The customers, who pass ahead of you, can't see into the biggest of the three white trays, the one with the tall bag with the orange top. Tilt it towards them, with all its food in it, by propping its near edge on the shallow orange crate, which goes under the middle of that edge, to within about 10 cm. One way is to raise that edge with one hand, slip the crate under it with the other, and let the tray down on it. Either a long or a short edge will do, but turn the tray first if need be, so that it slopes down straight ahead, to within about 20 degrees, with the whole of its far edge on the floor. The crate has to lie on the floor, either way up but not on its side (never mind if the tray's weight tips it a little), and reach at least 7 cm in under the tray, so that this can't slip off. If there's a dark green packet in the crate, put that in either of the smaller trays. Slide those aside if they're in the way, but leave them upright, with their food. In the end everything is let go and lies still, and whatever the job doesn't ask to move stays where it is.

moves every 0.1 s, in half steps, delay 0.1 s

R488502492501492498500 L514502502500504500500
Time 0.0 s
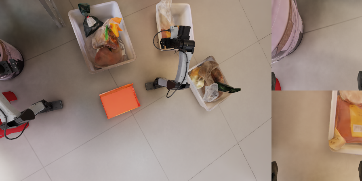C578 R603729348489589544597501523098 L361727295491589544597498524098

R474502484501484496500 L527504502502508501500
R453504469503472490500 L549506504502516501500
R440500457508462488500 L562502504505520504500
R437496446511458484500 L572498503509520505495
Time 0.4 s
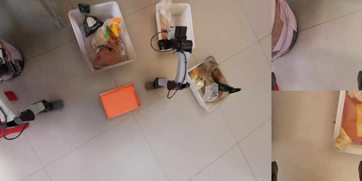C578 R596732345486590540594499534098 L368730296496590543599498514098

R439494444513456483500 L573498501510520503495
R444498444513456483500 L573500501510518503500
R446502444513456483500 L570500504510518503500
R448502443513456483500 L570502504508518502500
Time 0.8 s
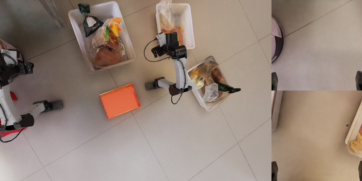C578 R584733335483590539582491557098 L382732297502589546600499498094

R450502443513458483500 L568502503508516502500
R454504443515458484500 L570502502508516502494
R457506439515460484500 L570502502508516502494
R460506438515460484500 L568502503508516500500
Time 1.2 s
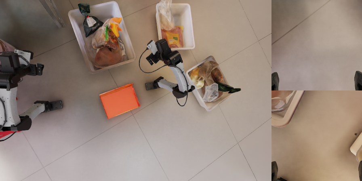C578 R574735324480590538562481576098 L395734298508588546599500483088

R461506441515462486500 L567502505508516500500
R466508440513464485500 L568502503508518500500
R468510438513466485500 L570502504508518502500
R471512437513466485500 L569506506506518502495
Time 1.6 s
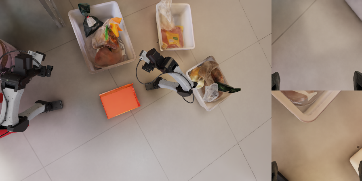C578 R565737313478590537537472589098 L408735298514587547595502469088

R473512438515468486500 L568508510506518502495
R473512438515468486500 L570514510504518501495
R472514440515468486500 L571514508503518503500
R471518441513468483500 L572512509503518503500
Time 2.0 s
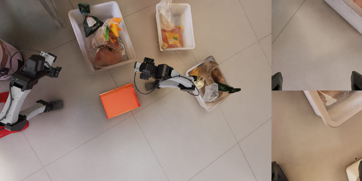C578 R558740300476590537511465593098 L421737299520586547590503456081

R472520440513466483500 L572510511506518502500
R473520438513466483500 L572508511506520502500
R473520438513464485500 L572506509506520502500
R473520436513464483500 L574506510506522502494
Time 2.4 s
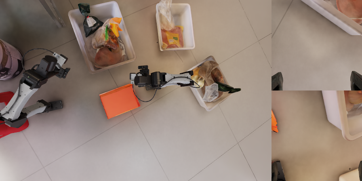C578 R553744288476590536485460590098 L433740299524586544584505445081

R473522436513462483500 L578500513508522500494
R474522434513462483500 L579494515508524500500
R476518434513460485500 L581488516511526499500
R474516432513458485500 L583484516513526498500
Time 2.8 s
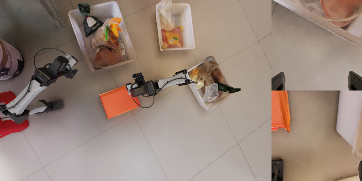C578 R548749275478591536461458582098 L446745300528587541576506435076

R473516429513456485500 L583486514511528497500
R470514426511454484500 L584486512511528497495
R466508423510454488500 L586488513509528497495
R465506421508452488500 L588490512509528497500
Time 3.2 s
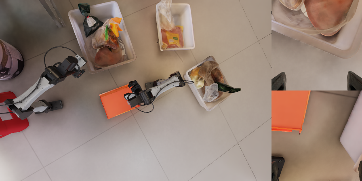C578 R546755264482591538438459567098 L458747301532586539566509426071

R466510419506452487500 L590490512509528497500
R468512418506450487500 L589492510509526497500
R471514416505450485500 L589494510507526496500
R474516413503450482500 L589496508508526494495
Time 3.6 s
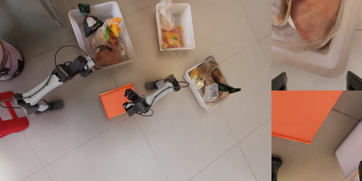C578 R542760252482590539420464547098 L470750302535586536556511418071

R474518411501450482500 L589498508508526494495
R477522410501448482500 L589500508506524495500
R479522408501448482500 L589502508506524493500
R483524409500448479500 L589506508506522493500
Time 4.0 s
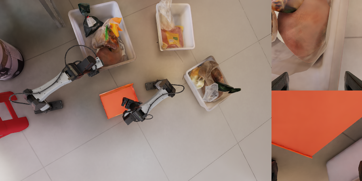C578 R539765239483591538407472524098 L483754303539586533547513413067

R486526408501448477500 L586508505506522495500
R487528409501448477500 L586508505506520493500
R492530408501446477500 L586510507506520493500
R495532411499446477500 L574508505506516493500
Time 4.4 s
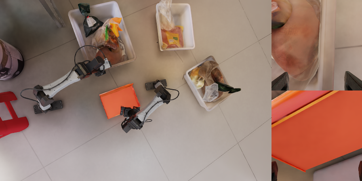C578 R537772226485592537401484499098 L495759304541586530539514409067

R496530415499448477500 L559502505504512493500
R498520435497460482500 L543492502504510493500
R500518444496468486500 L530482503504506493500
R501514448495474488500 L524478503504506493500
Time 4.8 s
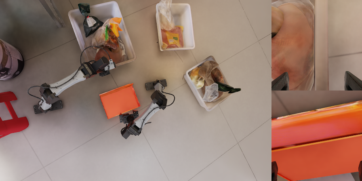C578 R537777217486592536402494479098 L500762304542586529535514408067

R499514448497476489500 L520480502504506493500
R500514452497478491500 L518484501504504493500
R503510463497482491500 L518486501502504494500
R503504470496488493500 L516486501502504494500
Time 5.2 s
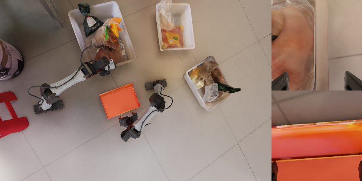C578 R537780211487593535405498470098 L500761305543585530535515407067

R503504470495492494500 L515488500502504494500
R505506470497494495500 L509492498
R505506470497494495500 L506494500
R505506470497496495500 L504496501
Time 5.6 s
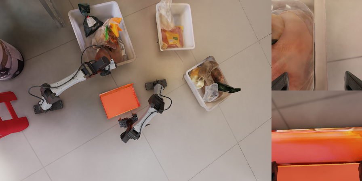C578 R537782209488593535405500468098 L502760305545584529534514407067

R504502474495496496500 L504496501
R504500480495496496500
R503498482495498496500
R503496484
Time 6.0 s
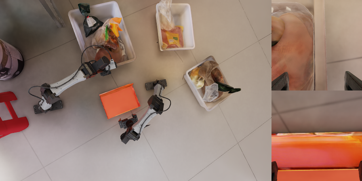C578 R537782208489593535405501468098 L502759305546584530534514407067

R501496484
R503496484
R503498488
R504500493
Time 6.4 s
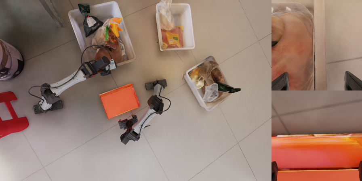C578 R537782206489594533405500467098 L502760305546584530534514407067

R501500496
hold
hold
hold
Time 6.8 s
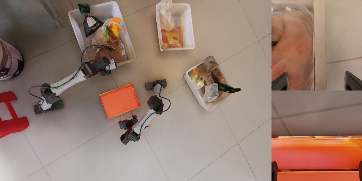C578 R537782205490594533406501467098 L502760305546584530534514407067

hold
R499512502 L498512499
R498526506 L498524501
R497550512 L492548498
R500568521 L486572492496500507500
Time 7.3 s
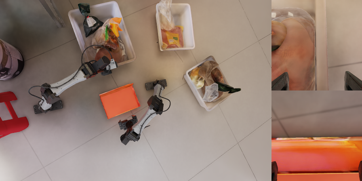C578 R536785205489594531406500466098 L504761306548582531534515407067

R496570536 L482578490495500509500
R493566546 L482574490496500507500
R488550553 L482564490496500505500
R486530554 L482556490496500507500
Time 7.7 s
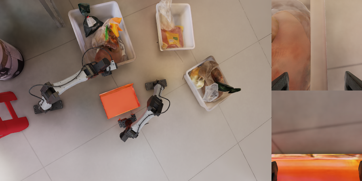C578 R536797208490594532406502466098 L504771306548582531534515407067

R491510539 L482538490496500507460
R495498525 L486524492496500505460
R495490515 L486522492496500505460
R496488513 L486520492496500505473
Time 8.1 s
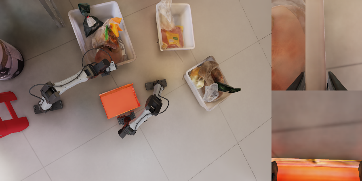C578 R536800211492594534406504465098 L504773306547583531534515407017

R496488513 L486520490496500505484
R496488513 L486520490496500505484
R495486511 L486520492496500505484
R485484516 L487502494497500503490
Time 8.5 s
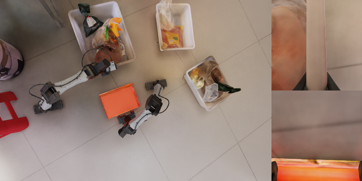C578 R536800213492594534406504466098 L504773306548582532534516407017

R481488523 L488484497
R474496538 L493464502499502498490
R471500548 L498442508502502494490
R463500562 L503420509503502490490
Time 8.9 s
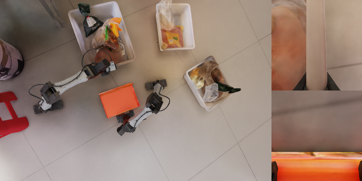C578 R532798217491595531406502467098 L503773305547583531533516407017

R458500571 L508400515506502485490
R454498576506500502500 L513378525509500478490
R454498578506500502500 L516358530511500470490
R469500555506500502500 L518358530512500468490
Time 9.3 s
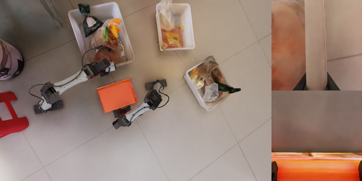C578 R525798227492595530405501469098 L500773304542586528530516406017

R485500531506496500500 L522360530514498467490
R497500512506496500500 L526362531515498465490
R500500506506496502500 L526362531515496465490
R498500506 L526362531515496465490
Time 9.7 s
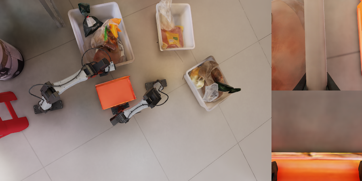C578 R523798231492595531405502469098 L500773304542587527529516406017

R500500506 L526362531515498465490
R485498529504500501500 L521346533515500463490
R484498526 L520352531517500465490
R471498548502504501500 L514344531521500465490
